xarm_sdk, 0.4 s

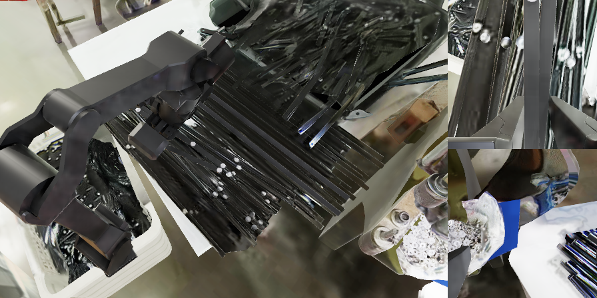R 354 -226 276, 75 1 -66, 1 -100 -1, 86. L 225 357 100, -14 31 -94, 95 32 -4, 14. Camera 98 11 713, 27 34 -90, 79 -61 0
right.set_servo_cartesian([353.6, -225.8, 275.8, -179.3, -49.0, 0.0])
right.set_gripper_position(850)
left.set_servo_cartesian([225.2, 357.3, 99.7, -177.8, -19.6, 108.0])
left.set_gripper_position(140)

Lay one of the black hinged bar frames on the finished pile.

right.set_servo_cartesian([353.6, -225.8, 275.8, -179.3, -49.1, 0.0])
left.set_servo_cartesian([229.1, 356.0, 91.3, -177.8, -19.4, 108.1])
left.set_gripper_position(0)
